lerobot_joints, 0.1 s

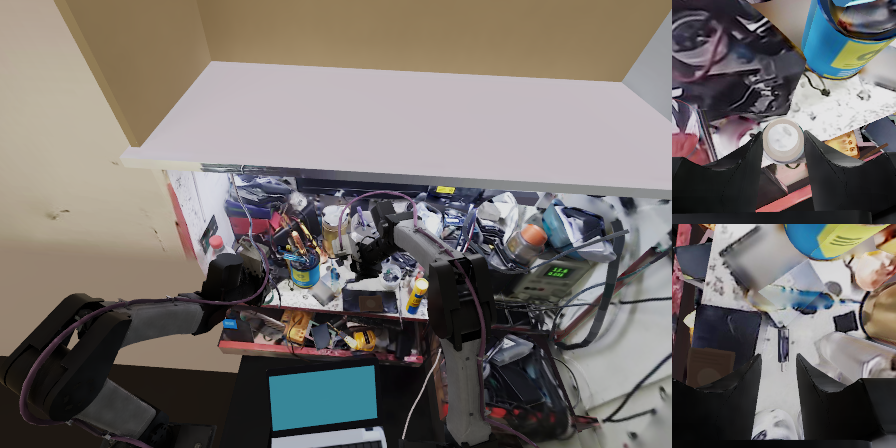R joints 18 129 105 -55 -38 -84, 425 -93 62, -6 63 -77, 97 23 11, 31. L joints -21 91 36 21 2 -1, 366 162 60, 76 -33 -56, -38 -93 3, 36. Camera -80 -44 823, 67 2 -74, 6 -100 3
{"right_j1.pos": 17.9, "right_j2.pos": 129.2, "right_j3.pos": 104.7, "right_j4.pos": -55.5, "right_j5.pos": -38.3, "right_j6.pos": -84.3, "right_grip.pos": 36, "left_j1.pos": -21.5, "left_j2.pos": 91.3, "left_j3.pos": 35.6, "left_j4.pos": 21.1, "left_j5.pos": 1.5, "left_j6.pos": -0.7, "left_grip.pos": 42}

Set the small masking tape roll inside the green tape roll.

{"right_j1.pos": 17.9, "right_j2.pos": 129.2, "right_j3.pos": 104.4, "right_j4.pos": -55.5, "right_j5.pos": -38.4, "right_j6.pos": -84.2, "right_grip.pos": 36, "left_j1.pos": -21.5, "left_j2.pos": 93.3, "left_j3.pos": 35.5, "left_j4.pos": 20.7, "left_j5.pos": 1.5, "left_j6.pos": -0.7, "left_grip.pos": 0}
